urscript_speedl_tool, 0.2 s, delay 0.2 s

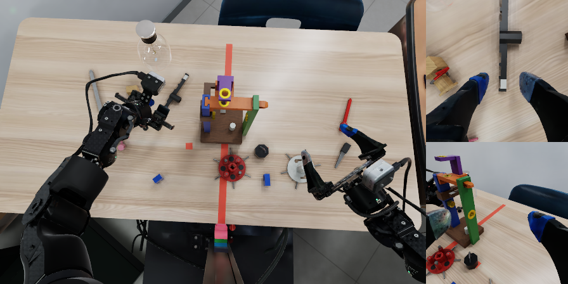R 225 533 122, -54 1 84, 84 1 54, 92. L -147 709 256, 25 86 45, 86 2 -52, 36. Camera 762, 0 98 22, 100 0 0

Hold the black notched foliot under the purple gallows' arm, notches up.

speedl(in_tool([0.000, 0.000, 0.000, 0.00, 0.00, 0.00]), a=5) # right
rq_move(0) # right
speedl(in_tool([-0.010, -0.001, 0.040, 0.00, 0.01, 0.00]), a=5) # left
rq_move(156) # left
